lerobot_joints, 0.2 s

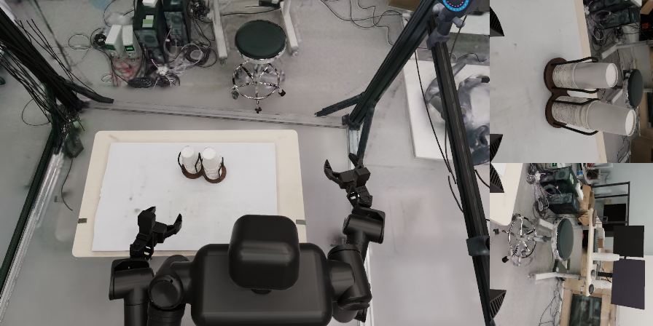R joints 15 -9 -24 -128 -7 34 35, 478 -338 221, 94 25 -23, 26 -97 2, 94. L joints 59 10 45 -160 27 45 -29, 264 321 199, 78 -24 -58, -29 -96 1, 94. Camera -21 49 1342, 39 -1 -92, -1 -100 1
{"right_j1.pos": 14.7, "right_j2.pos": -8.9, "right_j3.pos": -23.9, "right_j4.pos": -128.2, "right_j5.pos": -7.4, "right_j6.pos": 33.8, "right_j7.pos": 34.6, "right_grip.pos": 100, "left_j1.pos": 59.2, "left_j2.pos": 10.1, "left_j3.pos": 44.6, "left_j4.pos": -160.1, "left_j5.pos": 27.1, "left_j6.pos": 44.6, "left_j7.pos": -29.2, "left_grip.pos": 100}

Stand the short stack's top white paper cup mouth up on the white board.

{"right_j1.pos": 14.8, "right_j2.pos": -9.4, "right_j3.pos": -23.0, "right_j4.pos": -128.3, "right_j5.pos": -7.4, "right_j6.pos": 34.0, "right_j7.pos": 35.4, "right_grip.pos": 100, "left_j1.pos": 63.2, "left_j2.pos": 12.0, "left_j3.pos": 41.9, "left_j4.pos": -158.1, "left_j5.pos": 18.7, "left_j6.pos": 34.0, "left_j7.pos": -30.3, "left_grip.pos": 100}
